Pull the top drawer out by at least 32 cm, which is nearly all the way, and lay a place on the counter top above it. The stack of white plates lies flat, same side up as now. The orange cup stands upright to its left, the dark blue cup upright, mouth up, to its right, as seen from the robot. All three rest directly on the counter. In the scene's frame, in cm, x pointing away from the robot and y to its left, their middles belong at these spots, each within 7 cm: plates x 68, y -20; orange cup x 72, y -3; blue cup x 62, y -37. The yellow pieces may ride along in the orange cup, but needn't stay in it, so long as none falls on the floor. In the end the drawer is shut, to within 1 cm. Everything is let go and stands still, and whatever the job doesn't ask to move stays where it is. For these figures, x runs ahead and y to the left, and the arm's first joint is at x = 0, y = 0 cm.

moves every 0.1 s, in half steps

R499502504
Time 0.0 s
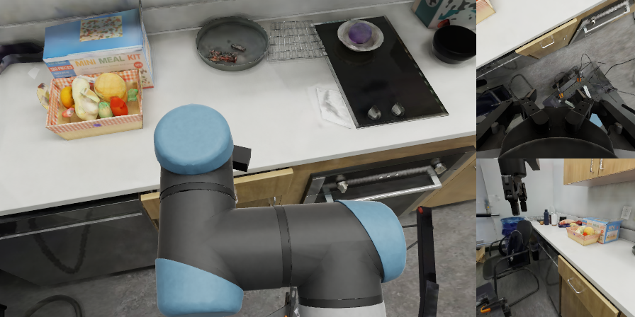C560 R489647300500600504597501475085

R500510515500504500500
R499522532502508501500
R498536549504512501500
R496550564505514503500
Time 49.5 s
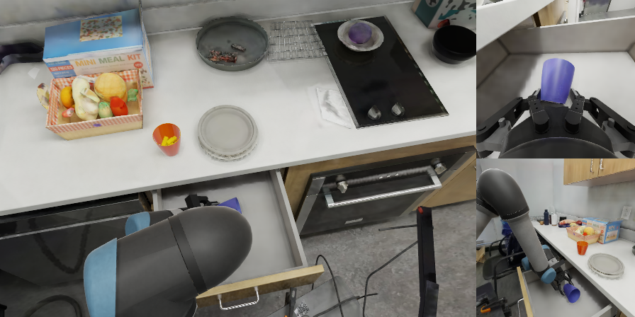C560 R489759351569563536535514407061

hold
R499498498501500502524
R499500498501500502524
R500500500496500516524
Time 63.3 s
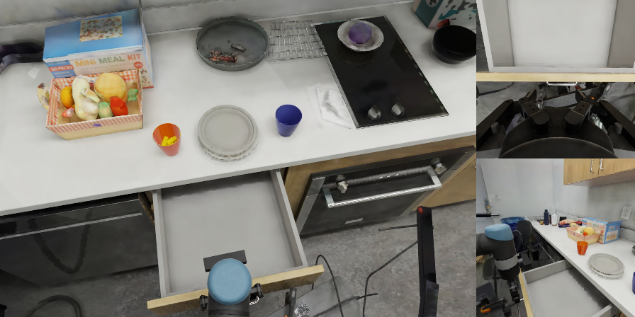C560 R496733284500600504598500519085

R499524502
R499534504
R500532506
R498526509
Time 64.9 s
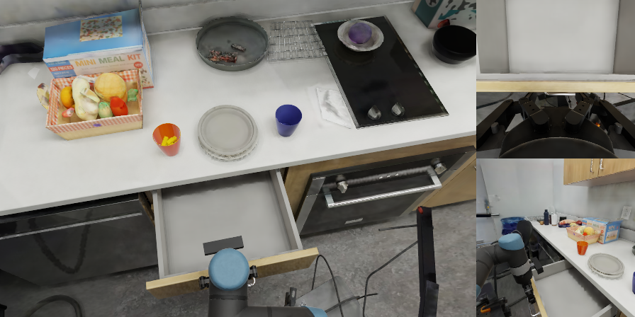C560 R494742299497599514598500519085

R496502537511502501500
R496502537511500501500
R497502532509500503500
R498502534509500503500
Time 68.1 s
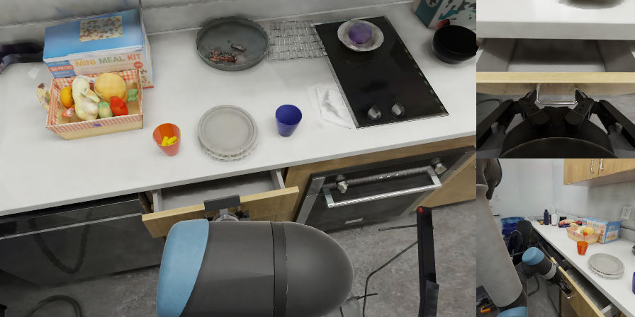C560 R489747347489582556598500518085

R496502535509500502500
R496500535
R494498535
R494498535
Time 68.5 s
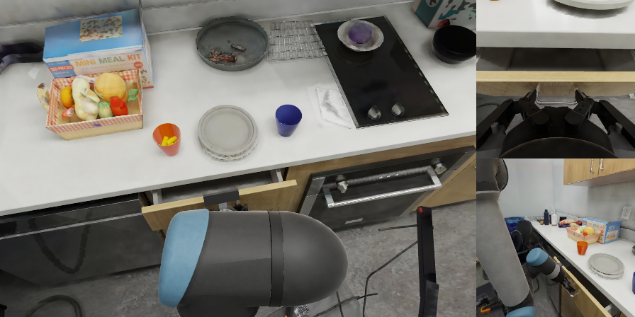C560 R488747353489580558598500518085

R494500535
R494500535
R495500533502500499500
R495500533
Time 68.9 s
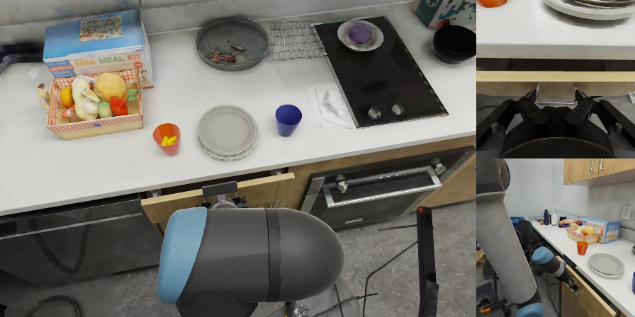C560 R487747358489580559598500518085

R493500533
R492500536
R493500533
R494500531
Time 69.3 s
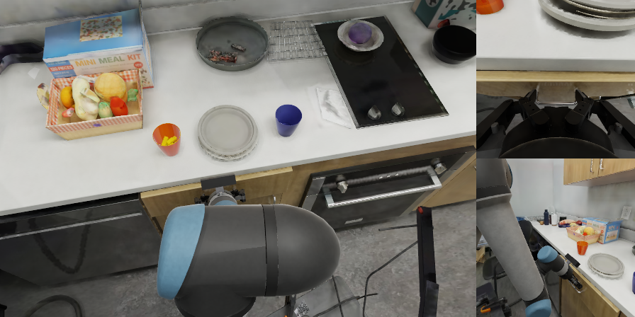C560 R486747364489580559598500518085

R494500529
R495500526
R496500522
R497500518
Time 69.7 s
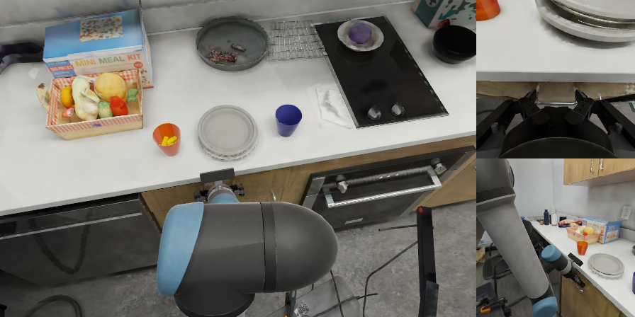C560 R485747368489580559598500518085

R496500516
R496500514
R496500514
R499496502
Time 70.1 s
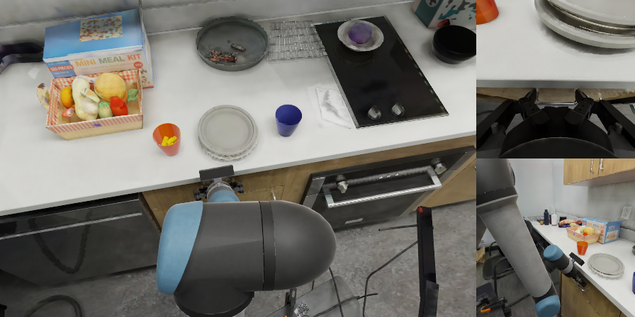C560 R485747370489580559598500518085

R500494494
R502492487
R502490491
R502480493
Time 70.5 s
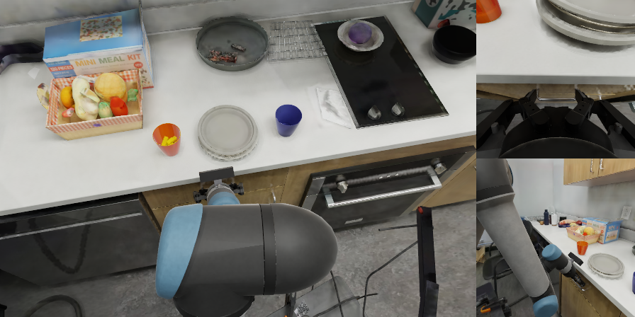C560 R485747368489580559598500518085

R501472498
R502466499
R502466501
R502476501
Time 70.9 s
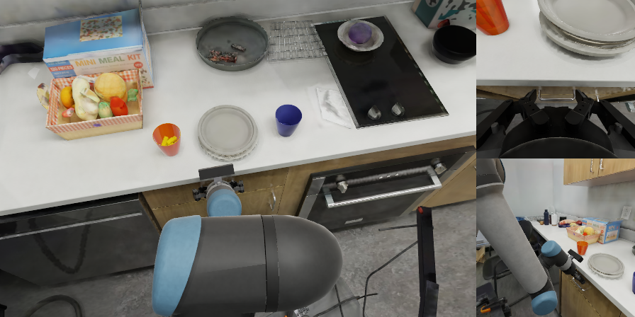C560 R485741368489580559598499518085

R500488500
R500496500
R500496500
R502496501
R501496502
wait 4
R503492495
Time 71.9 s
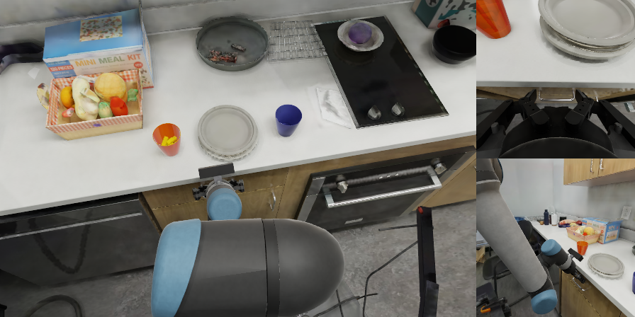C560 R485740368489580559598500518085

R506476484496500499500
R511454466491500498500
R515434445487500498500
R518424426482500497500
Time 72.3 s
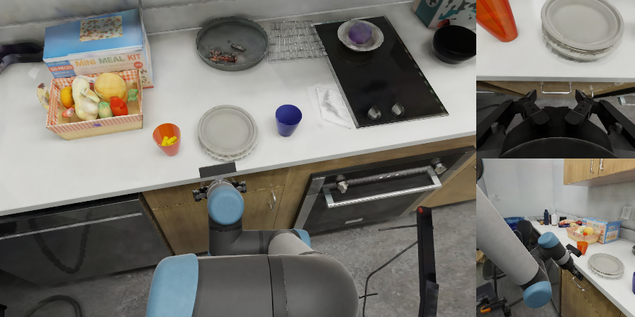C560 R487732361490584554598500519085

R520424411482500497500
R518432405482500497500
R517446408484500496500
R512460421486500496500
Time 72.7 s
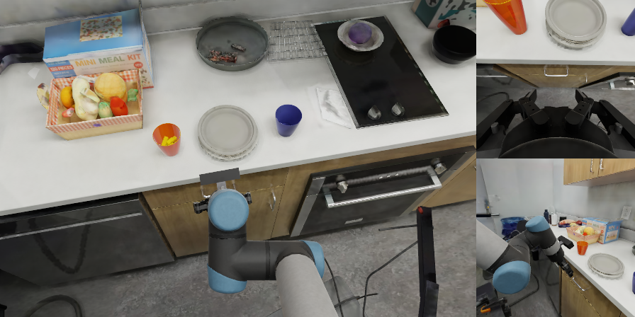C560 R490720344492589545598500519085

R509476445491500498500
R505492476
R502500493
hold
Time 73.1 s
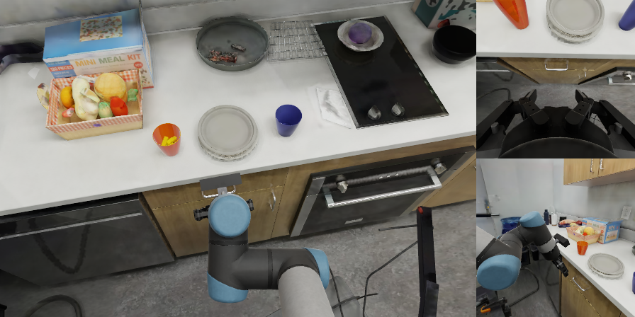C560 R491717339492590542598500519085

hold
hold
hold
hold
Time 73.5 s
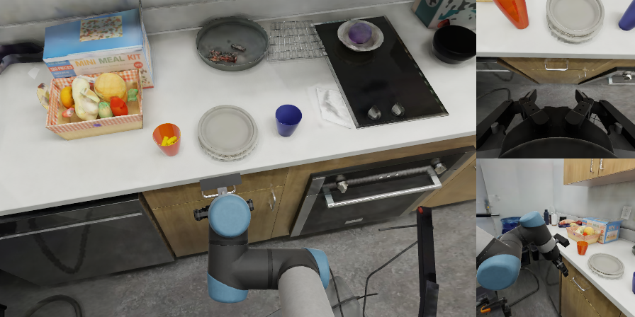C560 R491717339492590542598500519085

hold
hold
hold
hold
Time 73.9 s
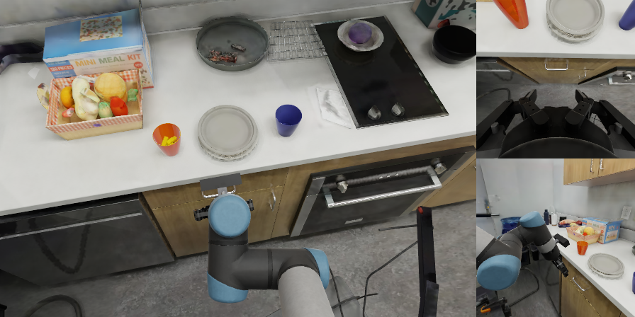C560 R491718339492590542598500519085

hold
hold
hold
hold
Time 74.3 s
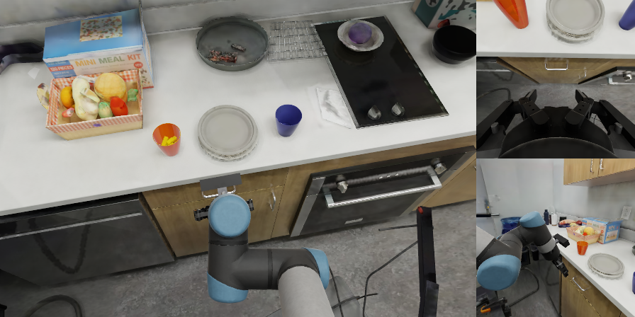C560 R491718339492590542598500519085

done
